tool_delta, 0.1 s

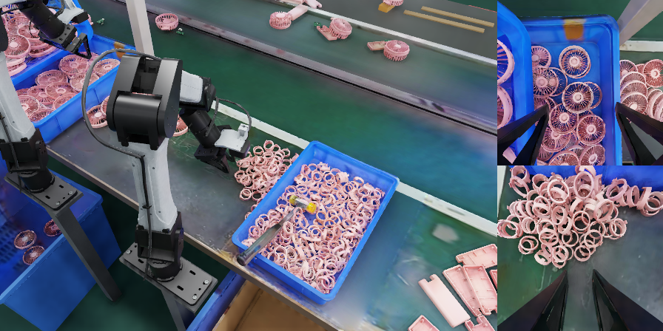R -50 733 653, 43 90 -7, -35 10 -93, 36. L -517 625 1011, 22 91 34, 86 -2 -51, 97. Camera 775, 0 75 66, 100 0 0

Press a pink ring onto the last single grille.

R506501512499504501499 L500500500500500500501
